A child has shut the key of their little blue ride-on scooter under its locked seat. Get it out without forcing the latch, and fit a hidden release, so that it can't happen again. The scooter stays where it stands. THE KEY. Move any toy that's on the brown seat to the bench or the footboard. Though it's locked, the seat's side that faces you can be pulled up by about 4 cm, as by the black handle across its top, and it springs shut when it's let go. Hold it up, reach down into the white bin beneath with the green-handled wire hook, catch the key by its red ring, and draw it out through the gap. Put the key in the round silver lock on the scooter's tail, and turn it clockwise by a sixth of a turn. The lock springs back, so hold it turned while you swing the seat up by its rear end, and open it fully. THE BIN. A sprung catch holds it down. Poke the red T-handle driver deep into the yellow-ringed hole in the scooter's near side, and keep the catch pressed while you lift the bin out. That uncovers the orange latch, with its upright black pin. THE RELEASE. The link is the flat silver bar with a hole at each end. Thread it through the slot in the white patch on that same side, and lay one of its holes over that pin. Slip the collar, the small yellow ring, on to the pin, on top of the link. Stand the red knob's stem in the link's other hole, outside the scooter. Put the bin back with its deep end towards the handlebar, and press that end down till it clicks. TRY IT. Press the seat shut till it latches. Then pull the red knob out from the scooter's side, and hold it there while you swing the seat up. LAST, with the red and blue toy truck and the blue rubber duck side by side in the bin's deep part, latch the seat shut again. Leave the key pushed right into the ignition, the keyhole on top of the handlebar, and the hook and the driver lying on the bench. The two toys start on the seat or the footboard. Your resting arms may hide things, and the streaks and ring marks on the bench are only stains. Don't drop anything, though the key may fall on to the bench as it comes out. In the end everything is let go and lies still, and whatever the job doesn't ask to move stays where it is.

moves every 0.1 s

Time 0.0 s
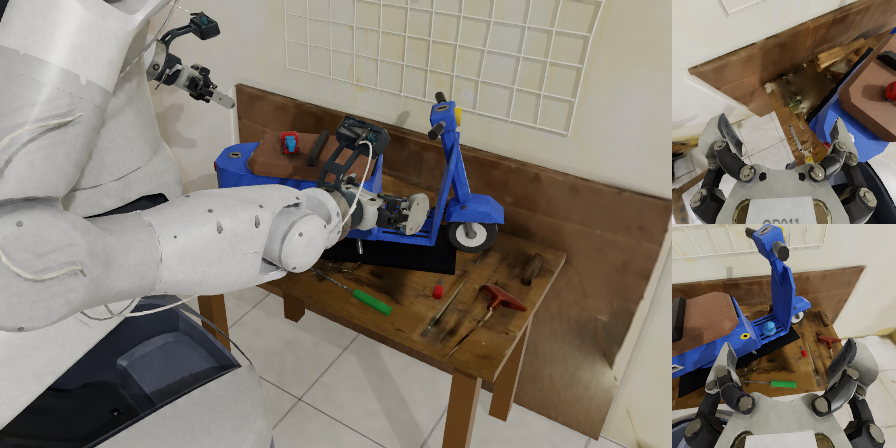C533 R520617456563524573575503434127e429573354 L443615543570558543553499415126e327562486

R493499505494495502460
R487497510489489505460
R484492513488487505460
R485492513488487505460
R484492514488487505465
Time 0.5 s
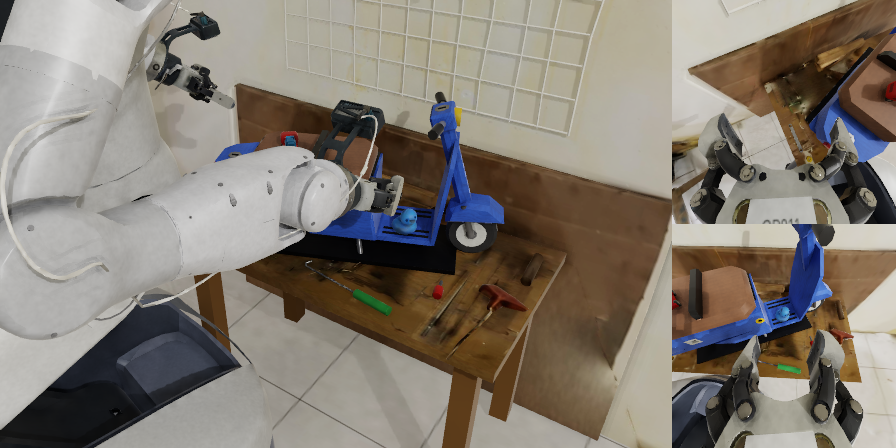C533 R512618460545546576586499449061e436572350 L443615543570558543553499415126e327562486

R486490514488487504481
R485490515488487504494
R486491515488487504500
R485491515489487505500
R486491515489488504500
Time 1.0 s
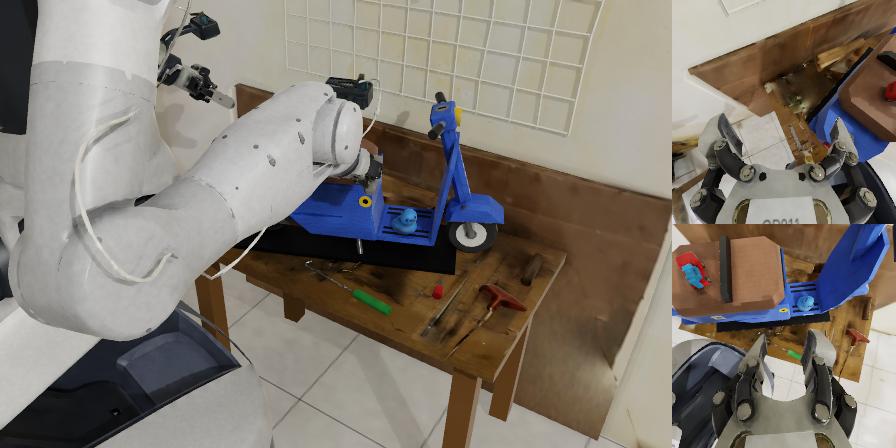C533 R504616466522568570596499471048e449576353 L443615543570558543553499415126e327562486

R486491515488487504500
R486491515488487505500
R488491515488487504500
R487492515488487504500
R494494510493476489500
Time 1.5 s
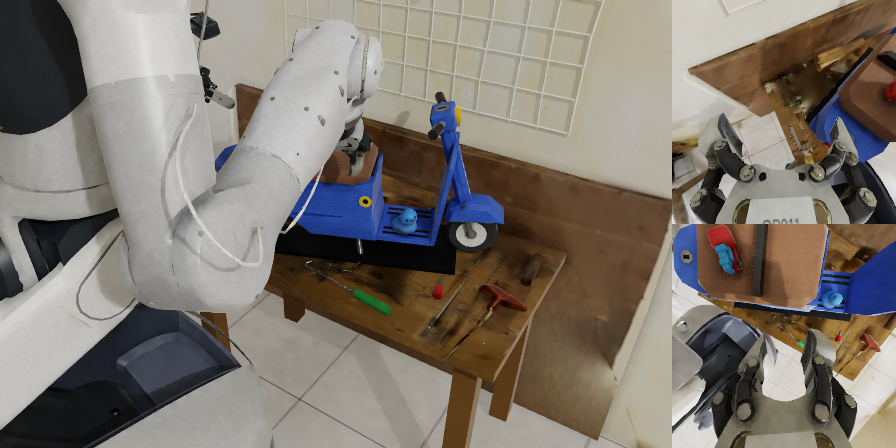C533 R496613472501583556600500497048e466580364 L443615543570558543553499415126e327562486

R500496506500463475500e544481487
R500502499499460472500e543475480
R500502497498460472500
R499501499499460472500
R499501499500460472500
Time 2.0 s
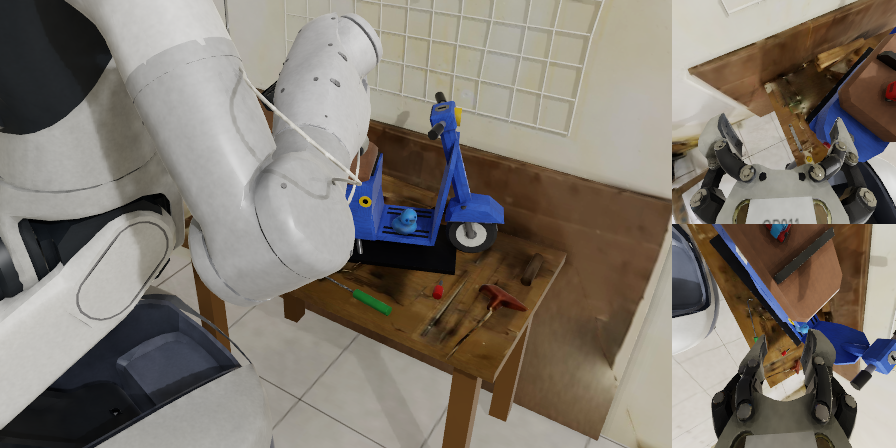C533 R496613472503582557564454562048e484569359 L443615543570558543553499415126e327562486

R497501499499460473500e541465492
R498501499499460473500e546457495
R499501498499459471500
R499501497498459472500
R498501498498459472500
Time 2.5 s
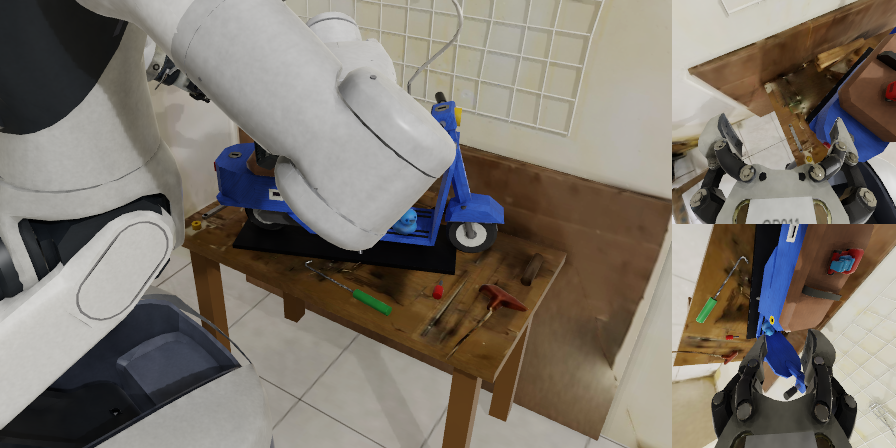C533 R496614472502581559486442580048e501553357 L443615543570558543553499415126e327562486

R500500498499460472500
R499501498499460473500
R500501498499460472500
R500501498499461472500e537433529
R503501497499458469500e542404552
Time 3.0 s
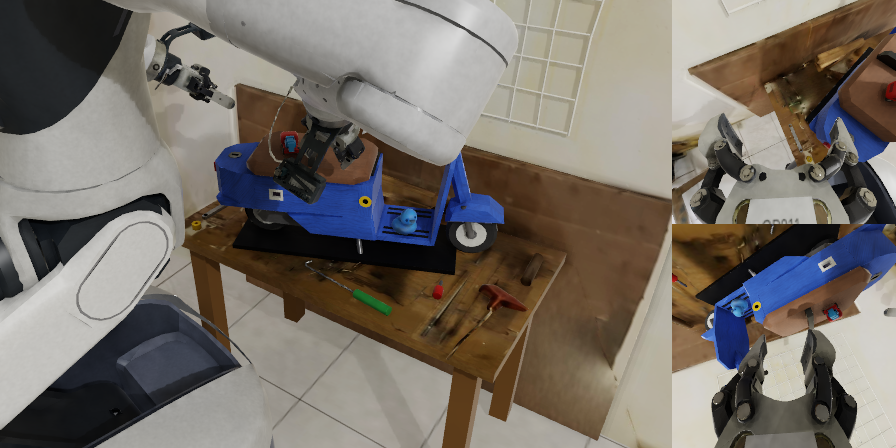C533 R494613473499580561415467542048e513535364 L443615543570558543553499415126e327562486

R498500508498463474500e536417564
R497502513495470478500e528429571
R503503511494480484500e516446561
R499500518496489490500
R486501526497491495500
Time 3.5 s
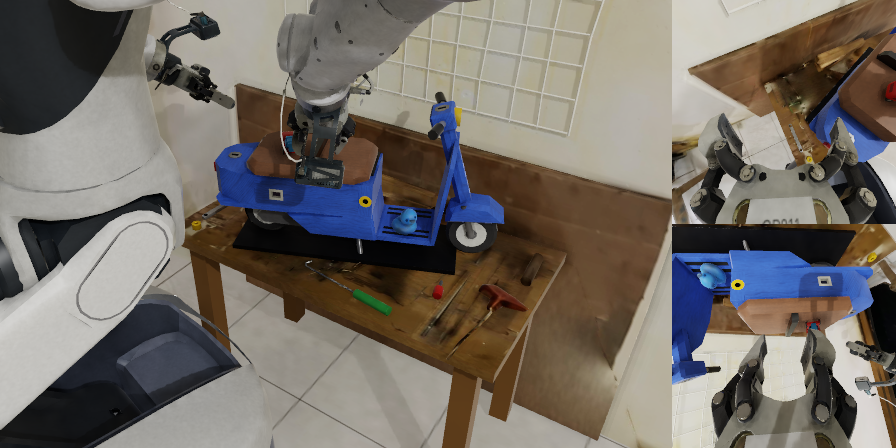C533 R490614482497583556401491509048e522514391 L443615543570558543553499415126e327562486

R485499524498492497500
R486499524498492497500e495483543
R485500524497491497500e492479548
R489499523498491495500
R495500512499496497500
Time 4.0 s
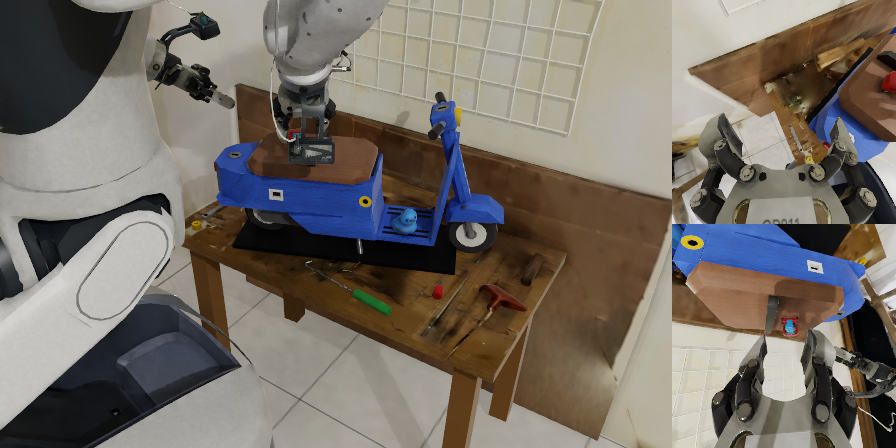C533 R483613493494585552400496495048e520509409 L443615543570558543553499415126e327562486

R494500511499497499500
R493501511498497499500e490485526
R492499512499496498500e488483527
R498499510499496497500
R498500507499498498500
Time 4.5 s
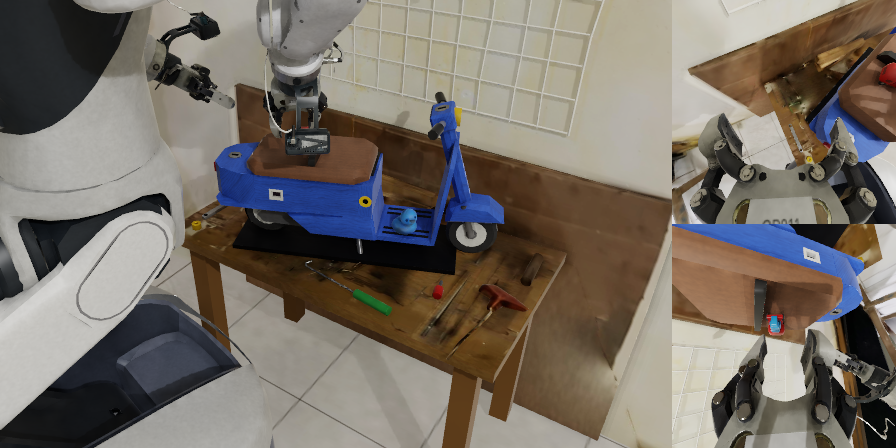C533 R479613499493587549401498489048e516504420 L443615543570558543553499415126e327562486

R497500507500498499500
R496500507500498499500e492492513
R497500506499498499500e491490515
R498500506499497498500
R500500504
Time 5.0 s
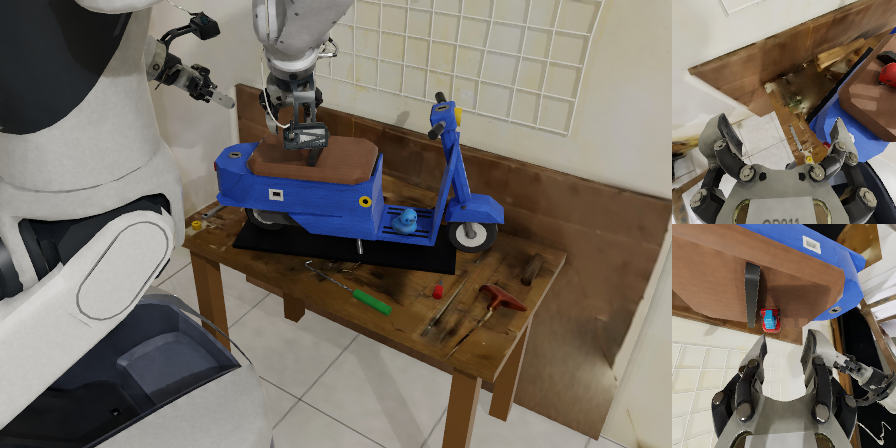C533 R477613502493587549401500486048e513501425 L443615543570558543553499415126e327562486

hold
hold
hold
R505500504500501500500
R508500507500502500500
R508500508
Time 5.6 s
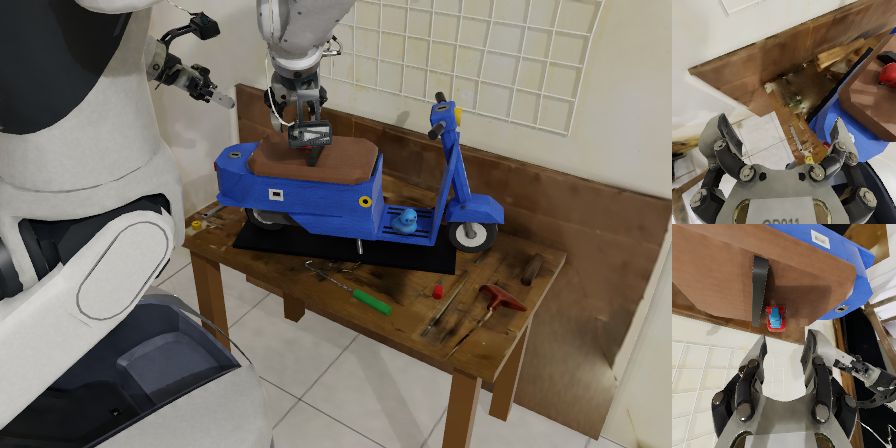C533 R479613504494587549401500487048e512501425 L443615543570558543553499415126e327562486

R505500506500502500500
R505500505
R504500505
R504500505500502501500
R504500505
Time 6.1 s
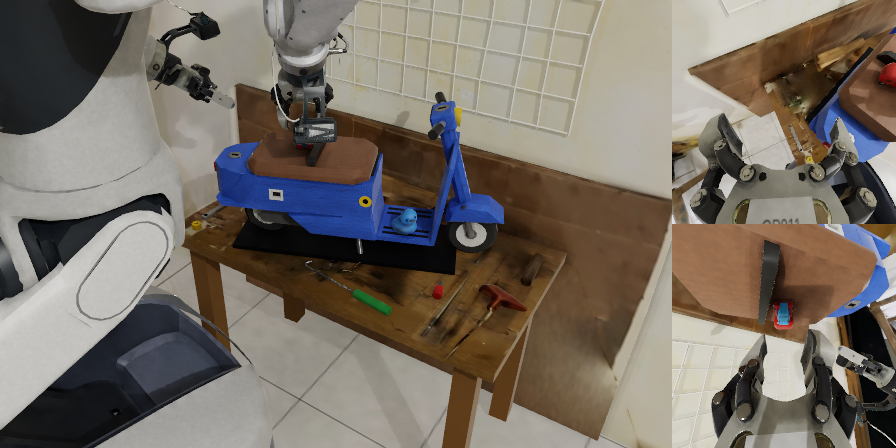C533 R482613506495587549401500490048e512502426 L443615543570558543553499415126e327562486

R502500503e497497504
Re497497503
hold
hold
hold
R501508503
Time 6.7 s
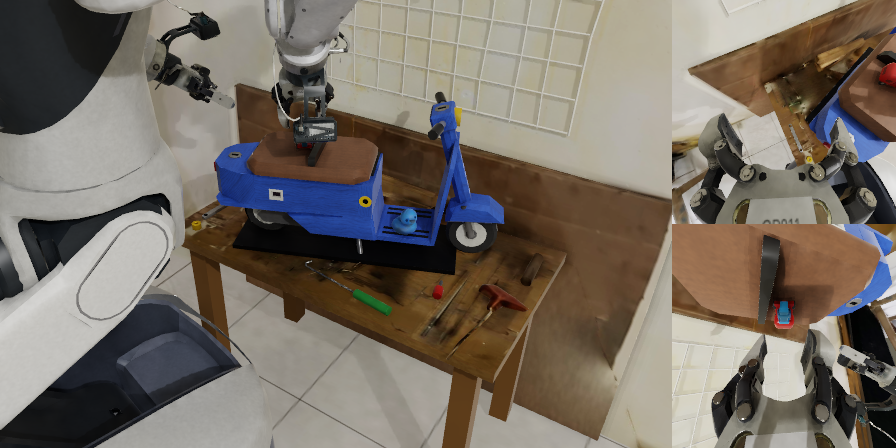C533 R482613507495587549401500490048e511502427 L443615543570558543553499415126e327562486

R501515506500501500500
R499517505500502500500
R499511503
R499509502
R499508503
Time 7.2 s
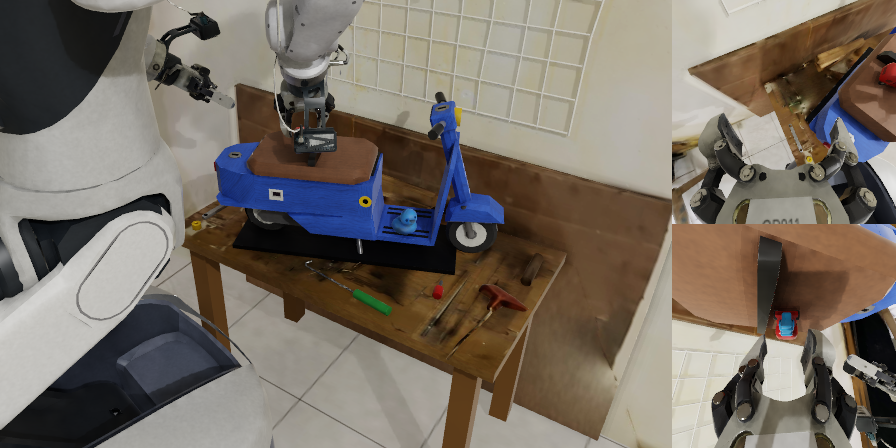C533 R483619510496587549400500492048e511506430 L443615543570558543553499415126e327562486

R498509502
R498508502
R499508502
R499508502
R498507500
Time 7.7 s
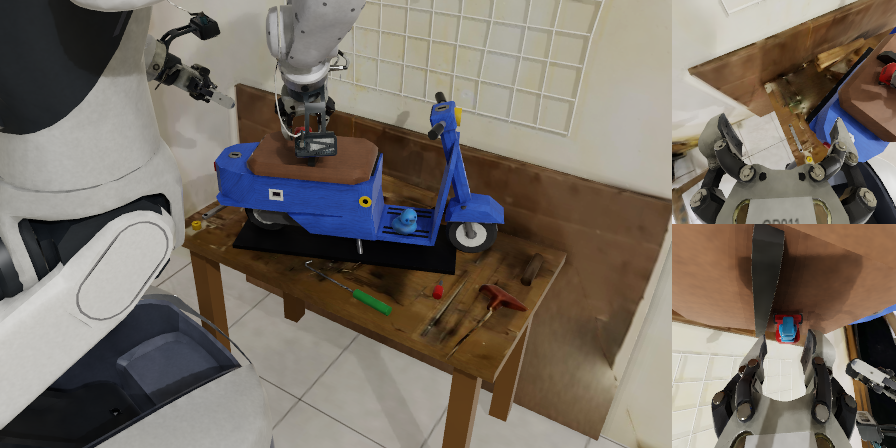C533 R483621512496586550400501492048e510509431 L443615543570558543553499415126e327562486

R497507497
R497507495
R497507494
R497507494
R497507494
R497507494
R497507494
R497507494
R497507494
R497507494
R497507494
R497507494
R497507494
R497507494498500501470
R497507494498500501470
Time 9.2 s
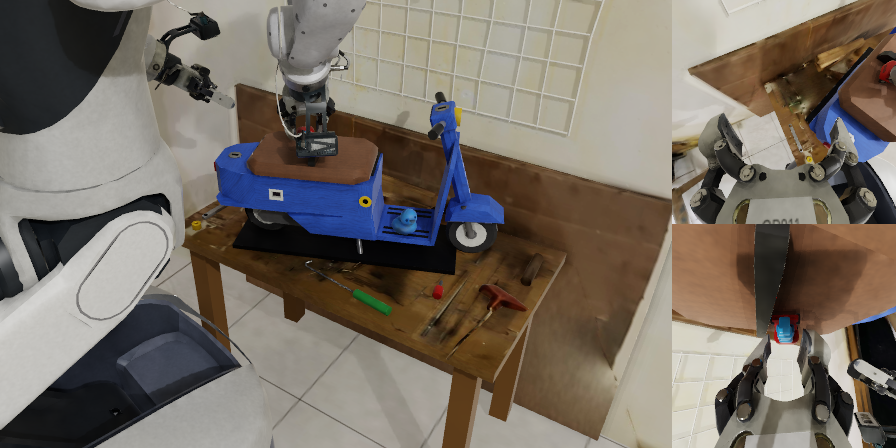C533 R483622512497586550400501492033e510509432 L443615543570558543553499415126e327562486

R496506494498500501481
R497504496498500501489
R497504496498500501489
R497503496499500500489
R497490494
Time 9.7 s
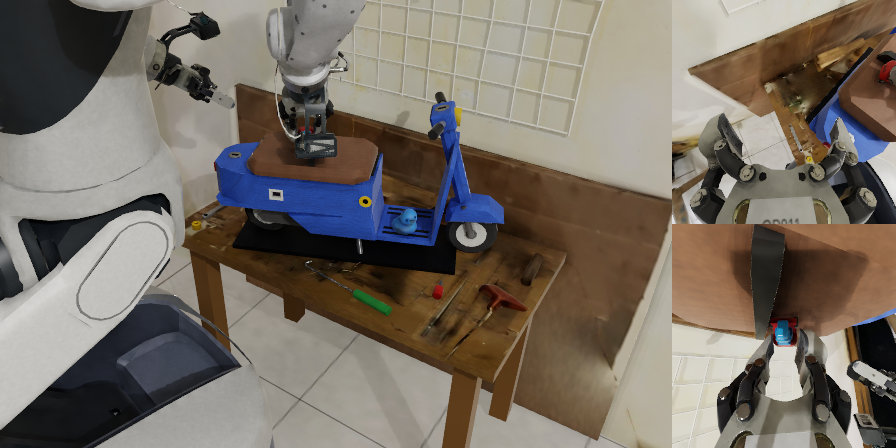C533 R483622511496587549400500492030e510508431 L443615543570558543553499415126e327562486

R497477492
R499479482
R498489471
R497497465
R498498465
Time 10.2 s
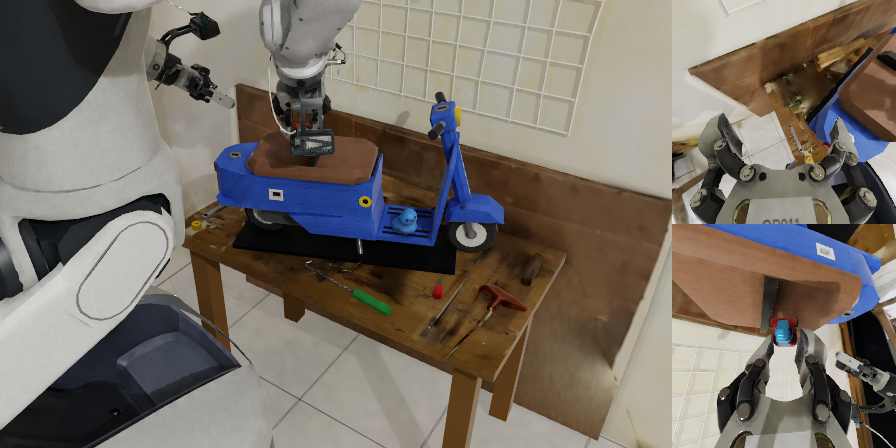C533 R482615499496587549400500492030e513502423 L443615543570558543553499415126e327562486

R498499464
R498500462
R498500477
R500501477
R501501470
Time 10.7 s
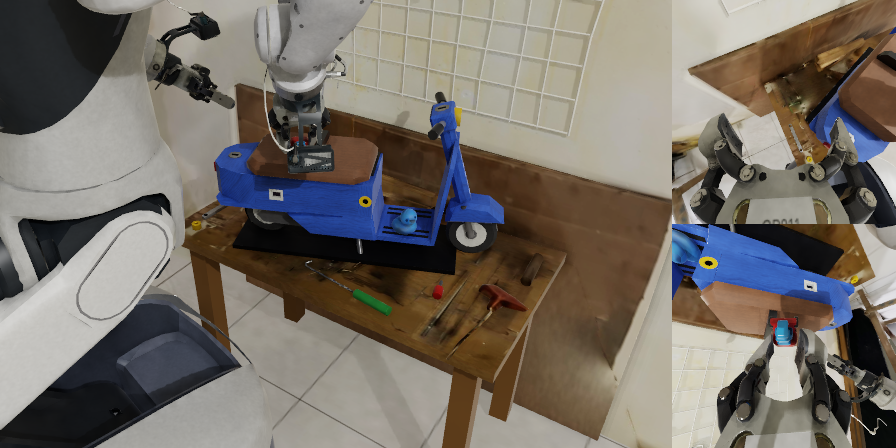C533 R482615485496587549400501492030e516499415 L443615543570558543553499415126e327562486

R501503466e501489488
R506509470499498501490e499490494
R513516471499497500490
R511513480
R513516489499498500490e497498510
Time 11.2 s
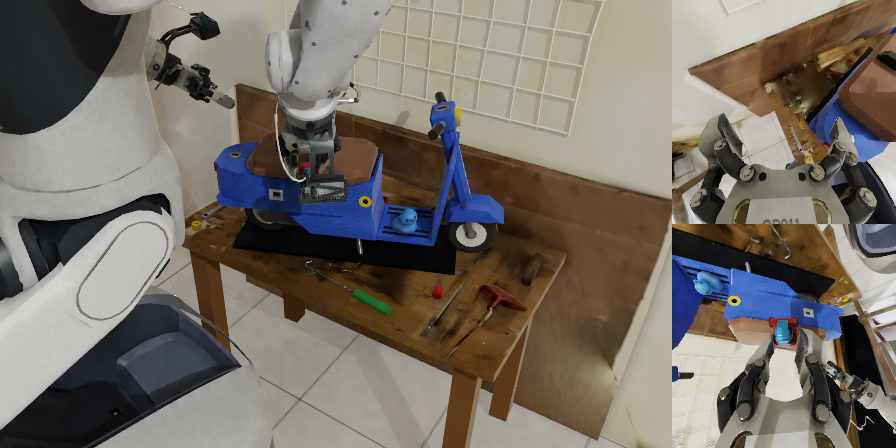C533 R486620473494587549401500489030e517497411 L443615543570558543553499415126e327562486

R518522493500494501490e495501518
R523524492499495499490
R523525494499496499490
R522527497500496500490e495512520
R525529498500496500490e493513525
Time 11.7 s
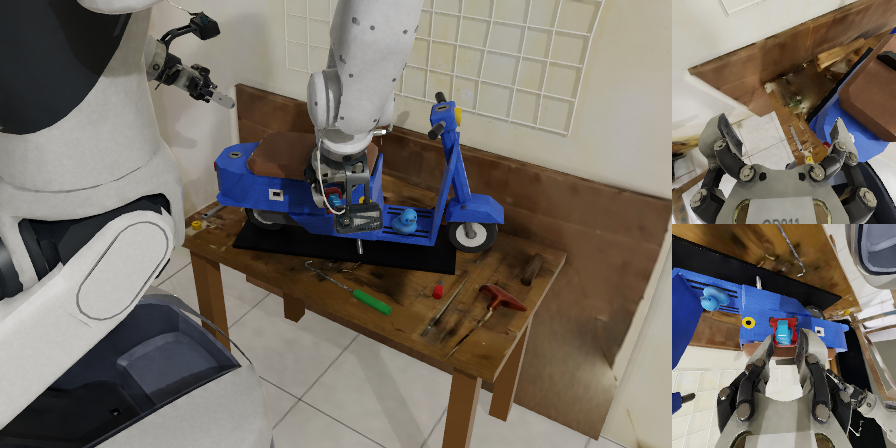C533 R496632471489587549402499480029e515501419 L443615543570558543553499415126e327562486

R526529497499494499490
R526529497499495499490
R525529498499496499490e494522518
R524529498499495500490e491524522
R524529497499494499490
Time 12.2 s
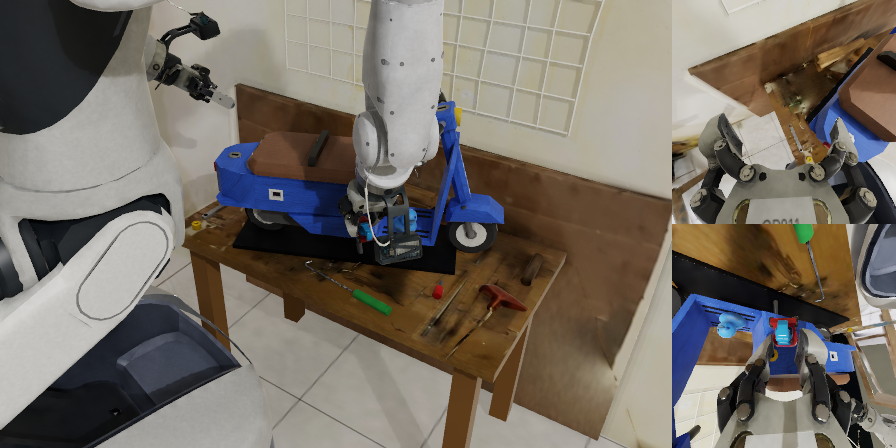C533 R509646471484587547405499470029e513512427 L443615543570558543553499415126e327562486

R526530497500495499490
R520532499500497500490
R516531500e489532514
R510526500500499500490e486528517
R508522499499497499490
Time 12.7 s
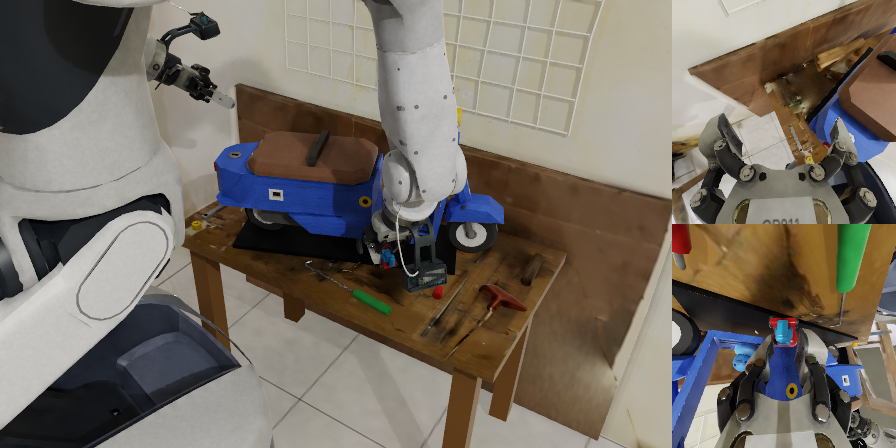C533 R517660471483587546406500466029e509527432 L443615543570558543553499415126e327562486

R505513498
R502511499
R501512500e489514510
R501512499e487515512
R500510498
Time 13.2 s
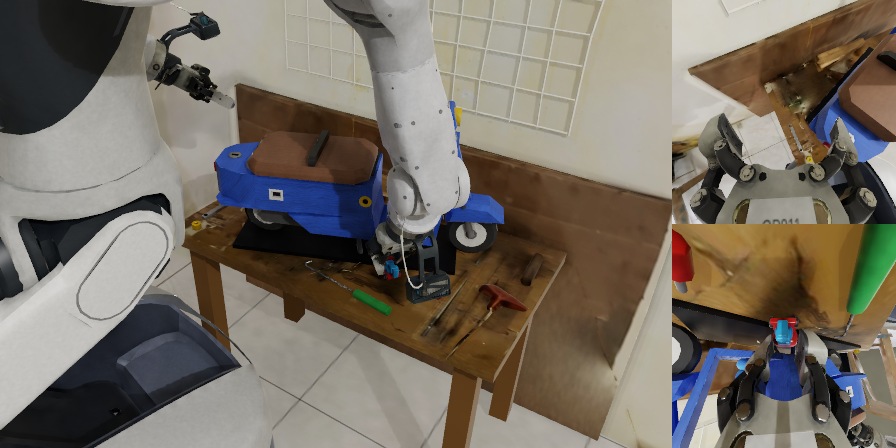C533 R519665471483587546406500465029e506534434 L443615543570558543553499415126e327562486

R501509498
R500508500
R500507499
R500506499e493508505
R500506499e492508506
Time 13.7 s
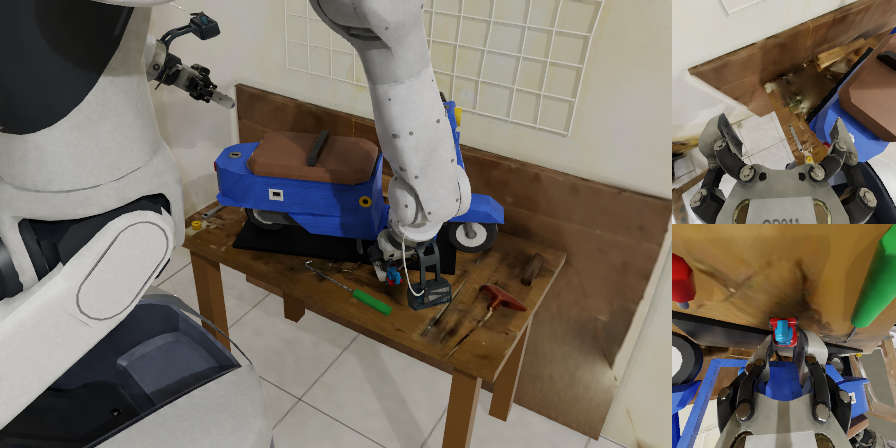C533 R520668472483587546406500466029e504537435 L443615543570558543553499415126e327562486

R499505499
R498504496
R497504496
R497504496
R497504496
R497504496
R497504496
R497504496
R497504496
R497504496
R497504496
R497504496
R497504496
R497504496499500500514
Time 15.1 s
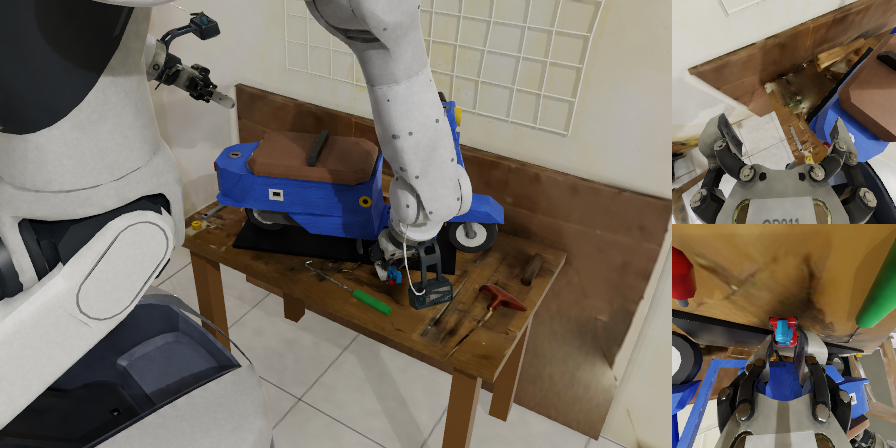C533 R520668472483587547406500465029e503538436 L443615543570558543553499415126e327562486

R497504496499500500511
R497503496499500501507
R499501498
hold
hold
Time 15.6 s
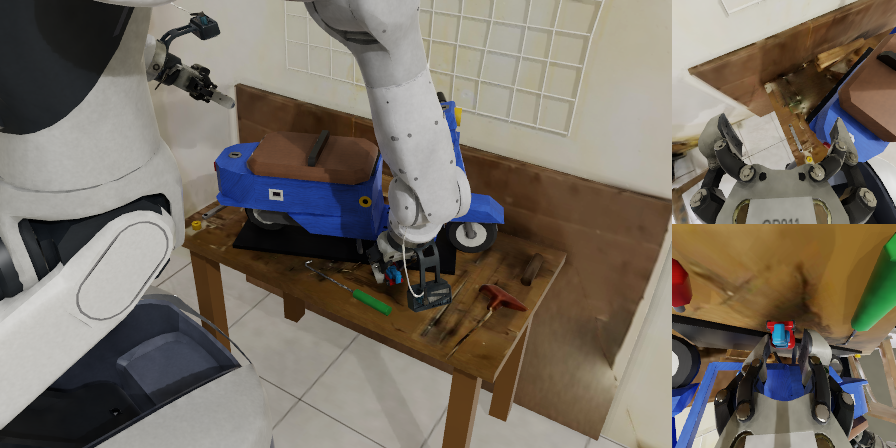C533 R519669471482587546406500465039e503537436 L443615543570558543553499415126e327562486

R499484498
R499468498
R501469493500496499500
R499480484499492500500
R497493471497488501500
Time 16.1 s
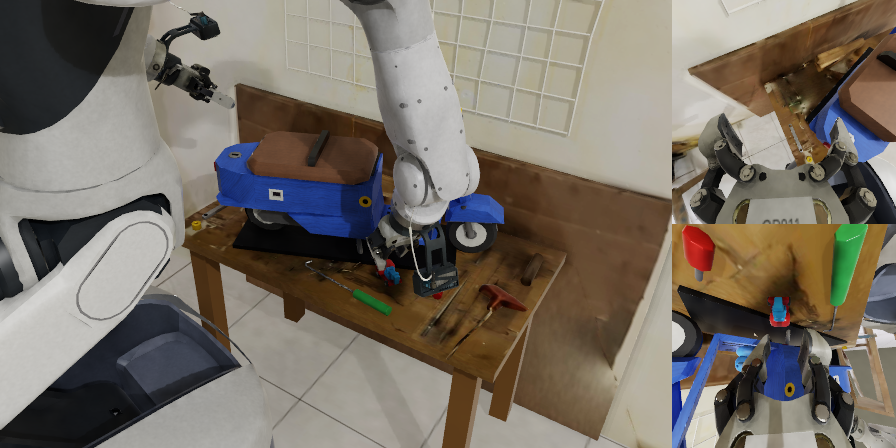C533 R518659466478588543410499456039e504528438 L443615543570558543553499415126e327562486

R497499466497485500500e492505508
R498502466497486500500e489510510
R497504468496487500500
R499503475497490500500
R499502482498492500500
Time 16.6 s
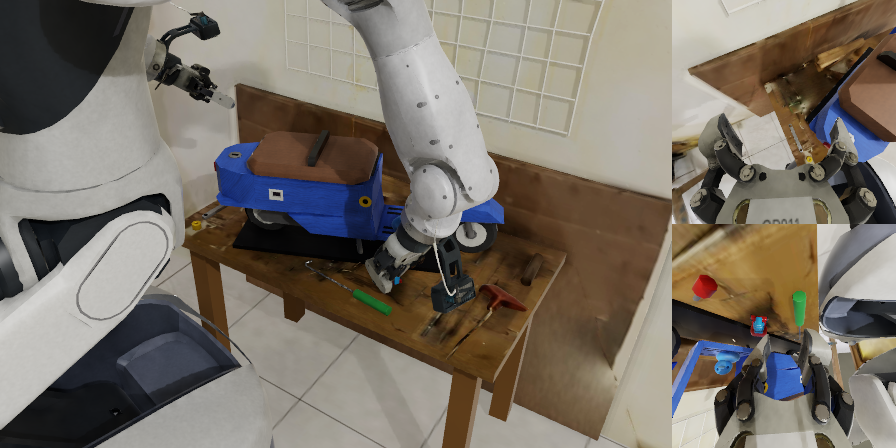C533 R517659452469589533422496437039e502531440 L443615543570558543553499415126e327562486

R499502486499493500500e488511509
R499501488499495500500e485513511
R499502488498495500500
R500501490499496500500
R499501492499496500500e490510506
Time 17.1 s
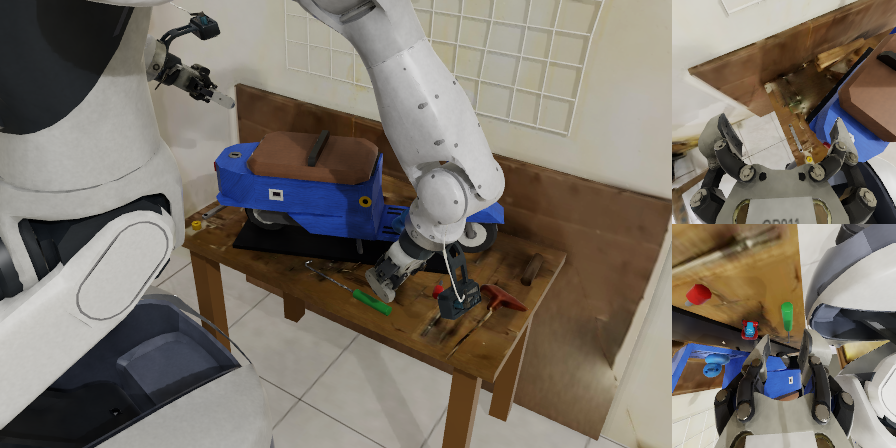C533 R517659447466589529428495431039e498534443 L443615543570558543553499415126e327562486

R499501492499497500500e487512507
R498502491499496500500
R500501494
R500501497e491508504
Re491508505
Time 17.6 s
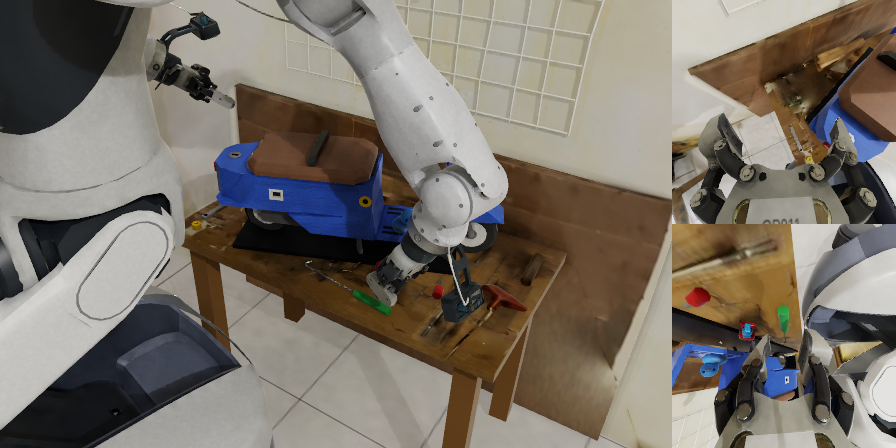C533 R516660444465589528430495429039e494538445 L443615543570558543553499415126e327562486

R498502497
hold
hold
hold
R499508503500499500489
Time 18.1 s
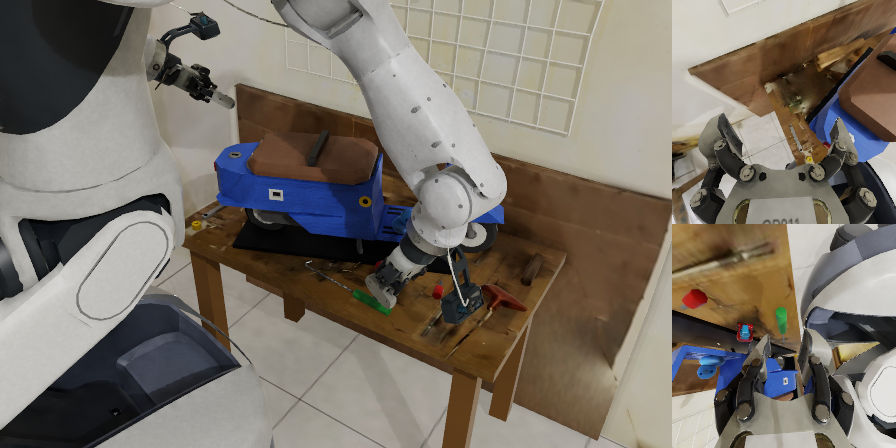C533 R516660444465590527431494428037e493540445 L443615543570558543553499415126e327562486

R498514505500499500489
R498515504500500500493
R498511502
R499509502e493512499
R499509501e492513499
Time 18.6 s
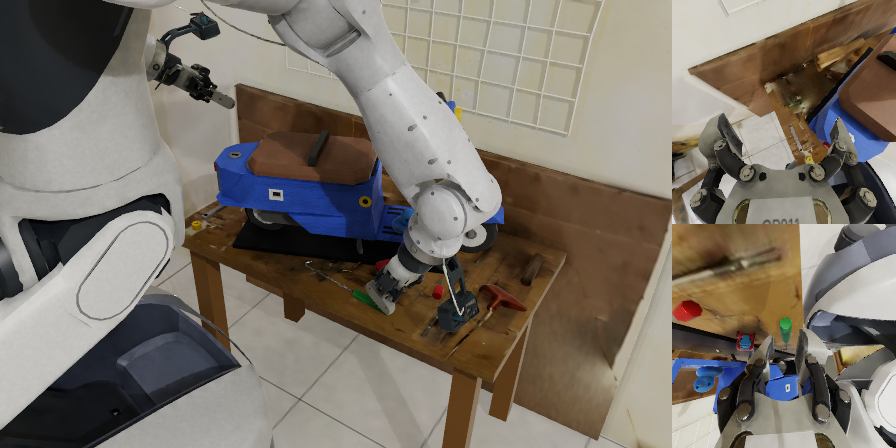C533 R516666446465590527430494428029e492545443 L443615543570558543553499415126e327562486

R497509499
R498508500
R499507500
R499507499
R499506500
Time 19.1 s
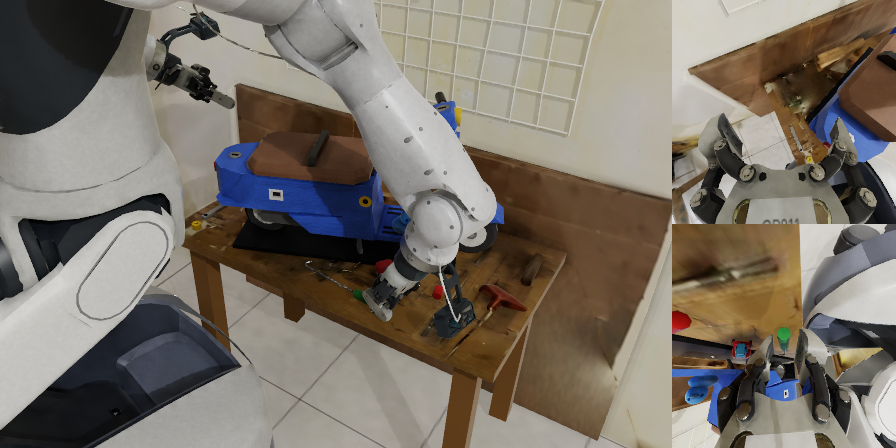C533 R515670446465590527431494428029e491548442 L443615543570558543553499415126e327562486

R500503500
hold
hold
hold
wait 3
R500500500500500500478 L506497495499507500460
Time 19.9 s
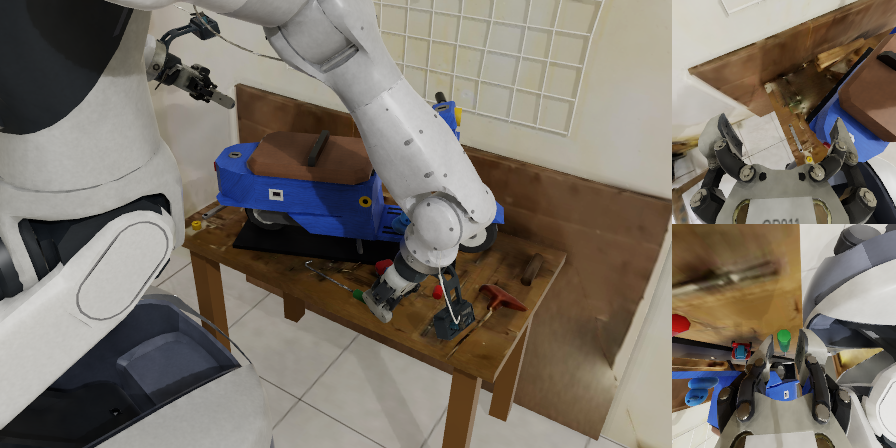C533 R515670446465590527431494428024e491548442 L443616543570558541551499414120e327562487

R500500500500500500478 L511494490498515499460
R500486500500500500488 L513491492499517499460
R500471500500500500491 L513492494500516499460
R499463500501501501491 L513492493499516499460
R497463496502503502491 L512492492499517500465
